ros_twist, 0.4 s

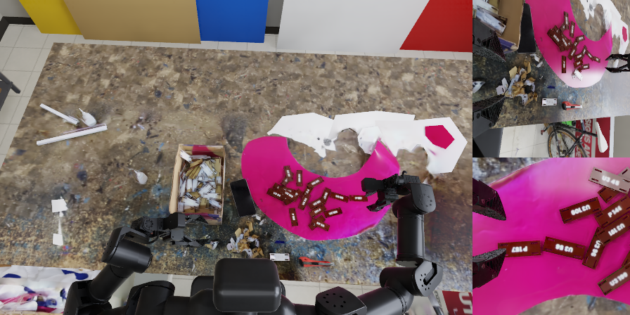R 451 -536 52, 0 12 -99, 100 -3 -1, 44. L 259 132 202, 10 -74 -67, -99 -14 0, 50. Camera 75 15 1280, 41 2 -91, 5 -100 0

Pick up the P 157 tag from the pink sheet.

right_twist: {linear: {x: 0.012, y: -0.004, z: -0.010}, angular: {x: -0.05, y: 0.01, z: 0.06}}
right_gripper: {position: 0.044}
left_twist: {linear: {x: -0.005, y: -0.110, z: -0.019}, angular: {x: 0.03, y: 0.00, z: -0.37}}
left_gripper: {position: 0.050}
